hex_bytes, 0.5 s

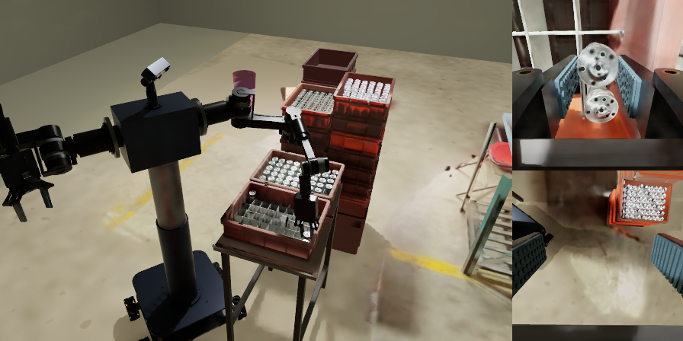R -689 801 925, 17 95 -27, -36 -19 -91, 84. L 223 1185 1237, 10 99 -3, 92 -11 -38, 33. Base. Head 45 42. Camera 1279, 0 56 83, 100 0 0

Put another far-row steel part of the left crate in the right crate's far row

80080080080080080000080A8088357E280A7F16E0800800800800800
